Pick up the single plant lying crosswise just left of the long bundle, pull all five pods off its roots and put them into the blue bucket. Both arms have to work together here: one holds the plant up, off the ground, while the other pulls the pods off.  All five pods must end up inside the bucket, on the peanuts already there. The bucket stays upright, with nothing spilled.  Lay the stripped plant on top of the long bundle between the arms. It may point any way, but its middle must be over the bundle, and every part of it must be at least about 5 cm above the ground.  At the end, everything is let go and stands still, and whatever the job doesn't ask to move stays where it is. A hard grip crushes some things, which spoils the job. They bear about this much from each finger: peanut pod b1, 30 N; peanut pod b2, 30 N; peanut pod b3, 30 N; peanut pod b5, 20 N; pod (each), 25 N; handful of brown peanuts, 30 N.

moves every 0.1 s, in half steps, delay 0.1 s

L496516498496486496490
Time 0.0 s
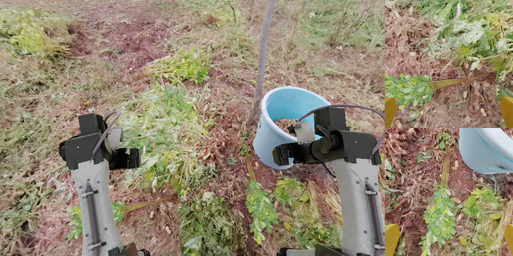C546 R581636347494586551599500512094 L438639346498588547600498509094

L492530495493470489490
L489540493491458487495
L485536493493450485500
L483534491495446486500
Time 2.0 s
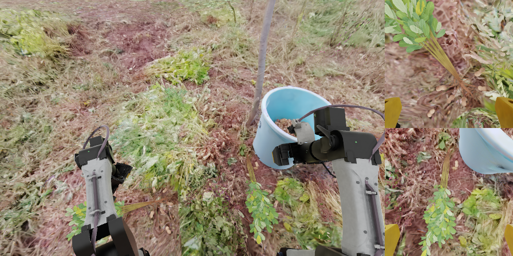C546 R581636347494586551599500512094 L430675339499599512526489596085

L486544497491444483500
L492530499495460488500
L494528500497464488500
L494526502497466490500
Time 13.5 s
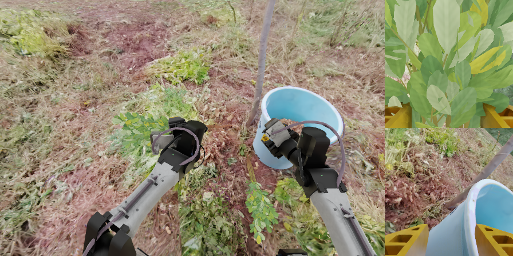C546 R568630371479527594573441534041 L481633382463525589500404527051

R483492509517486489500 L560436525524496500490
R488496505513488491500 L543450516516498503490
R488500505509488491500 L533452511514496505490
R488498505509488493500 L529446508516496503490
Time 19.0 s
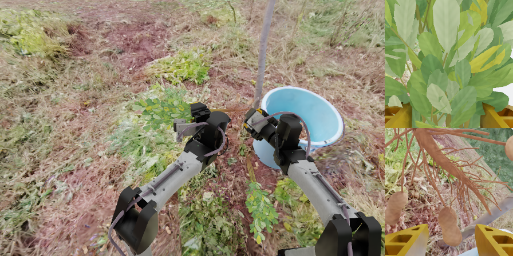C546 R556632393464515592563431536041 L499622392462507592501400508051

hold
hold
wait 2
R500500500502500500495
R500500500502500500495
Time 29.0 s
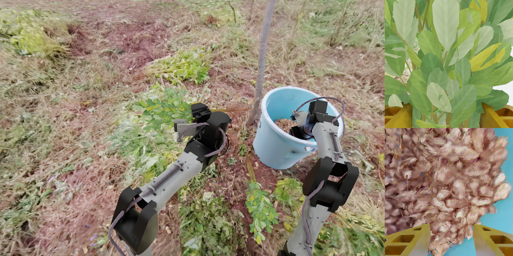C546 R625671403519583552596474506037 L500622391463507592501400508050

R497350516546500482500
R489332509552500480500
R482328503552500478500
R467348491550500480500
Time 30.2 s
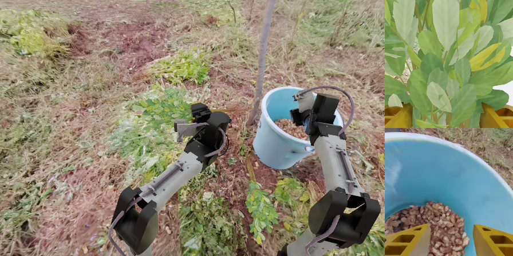C546 R608631402517539590592460500037 L500622391463507592501400508050

R417466457515480509500
R404472450515478511500
R425464458515482509500
R427462458515482509500
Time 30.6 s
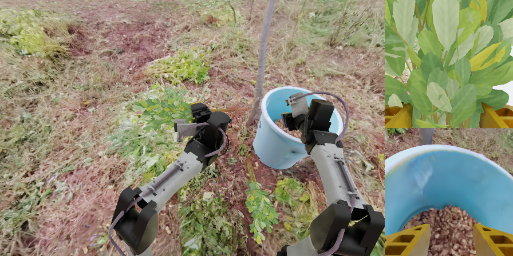C546 R596631397506536593593464508037 L500622391463507592501400508050

R421470454515482509500
R408476448513478511500
R427470458513484509500
R431468458513484509500
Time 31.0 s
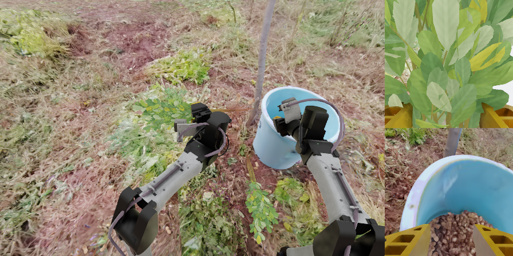C546 R585631392496532595593466515037 L500622391463507592501400508050

R425474454513484509500
R412480447513480511500
R431474456511486509500
R435478457511486509500
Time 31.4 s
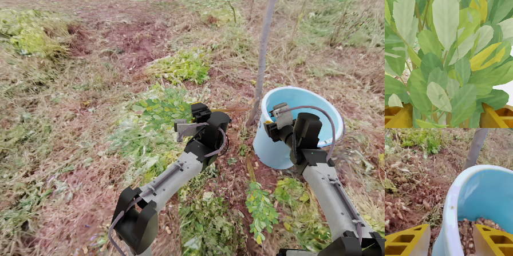C546 R574632386487528595592468522037 L500622391463507592501400508050

R429484454511484509500
R418490447511482511500
R441482459509488509500
R443490463511486511500
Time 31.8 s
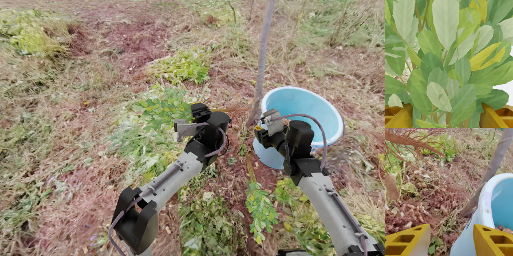C546 R563633381477524594590469530037 L500622391463507592501400508050

R439500465513482513500
R435510463511480513500
R437510491507484511500
R441504515507488509500
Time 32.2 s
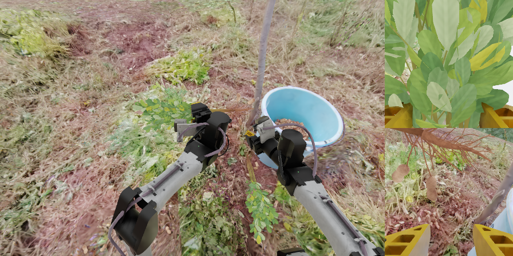C546 R554636378468518593588471536037 L500622391463507592501400508050

R456502521504494506500
R472510528
R480494528
R483482533504502504500
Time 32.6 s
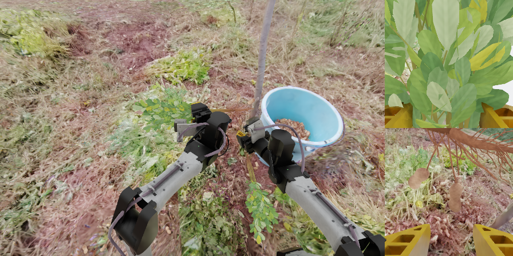C546 R548641383464519591587472540037 L500622391463507592501400508050

R486466527507502507500
R488450523511502507500
R488446519511502507500
R489448517510502505500
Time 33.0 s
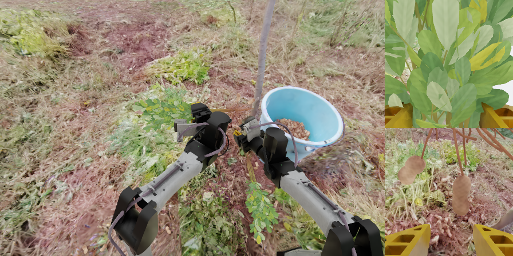C546 R547644388464520591587472541037 L500622391463507592501400508050

R489450517510502505500
R491450517510502505500
R491454517510502505500
R491452513512502505500
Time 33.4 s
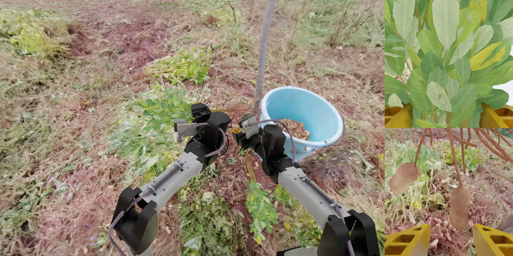C546 R546644391464521591587472541037 L500622391463507592501400508050

R491450507512502505500
R494450504512502505500
R494448504512502505500
R494450504510502505500
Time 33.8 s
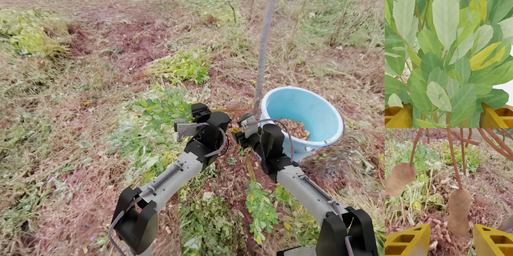C546 R546644391464520591587472541037 L500622391463507592501400508050

R494450502510502505500
R496460500508502505500
R498478498
R500486498
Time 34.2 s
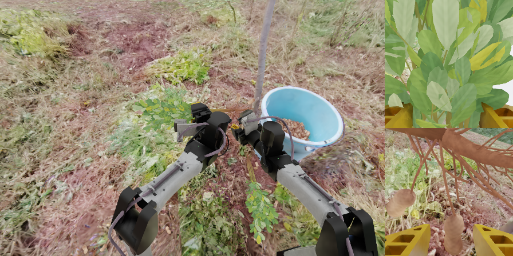C546 R545639392464517592588472539037 L500622391463507592501400508050

R500488498
R500492496
R500494496
R500494496
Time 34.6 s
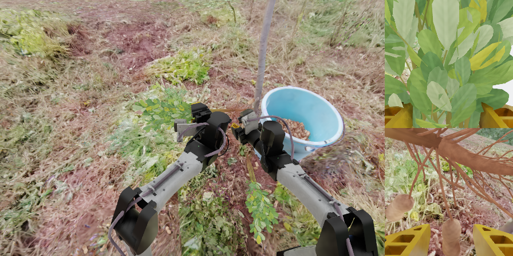C546 R545638392464516592588473539037 L500622391463507592501400508050

R500494496
R500496496
R500496498
hold
hold
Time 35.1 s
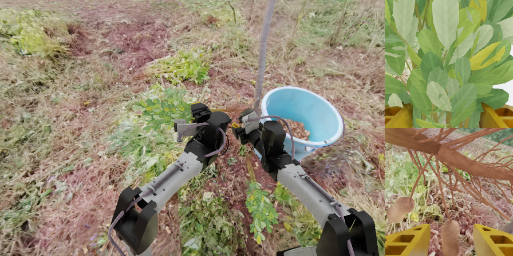C546 R545637392464515592588472539037 L500622391463507592501400508050

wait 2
R498500500500500500495
R498500500500500500495
R498502500500500500494
R500502500500500500494
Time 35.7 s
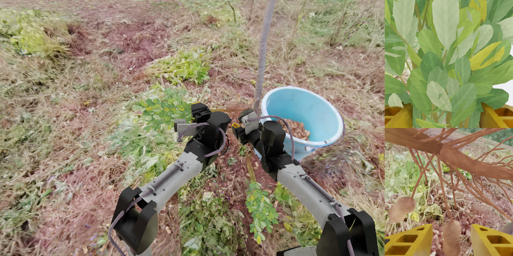C546 R545637392464515592588472539032 L500622391463507592501400508050

R500502500500500500494
R502502500500500500494
R502502500500500500494
R500502500500500500494
